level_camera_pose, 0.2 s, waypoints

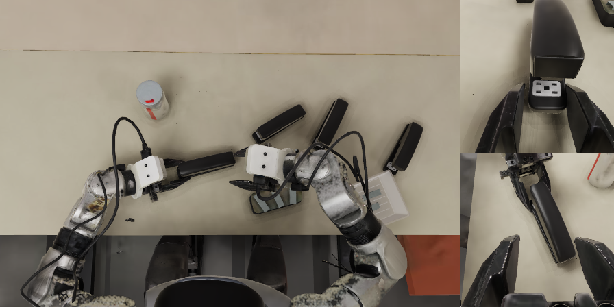R 39 743 93, -80 60 8, 11 1 99, 46. L -70 835 97, 85 46 24, 28 -3 -96, 29. Camera 855, 3 99 16, 100 -3 0
R510686273420560508511501599046 L483709274585546524528497404029

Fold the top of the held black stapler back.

R502688273424565499500502600045 L480707271588543518521498402000
